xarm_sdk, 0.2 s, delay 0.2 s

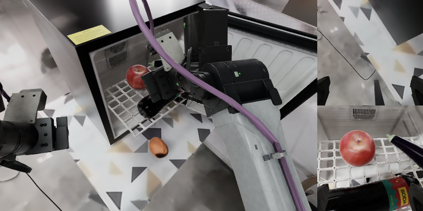R 368 -96 397, 75 21 -63, 39 -91 16, 86. L 272 202 319, 49 3 -87, 2 -100 -2, 90. Camera 53 -3 697, 58 -18 -80, -18 -98 8
right.set_servo_cartesian([367.6, -96.5, 397.0, 165.9, -49.7, 34.1])
right.set_gripper_position(818)
left.set_servo_cartesian([271.6, 201.5, 319.0, -178.5, -29.3, 0.4])
left.set_gripper_position(850)

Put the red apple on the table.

right.set_servo_cartesian([380.3, -73.5, 368.1, 174.3, -44.6, 26.5])
right.set_gripper_position(830)
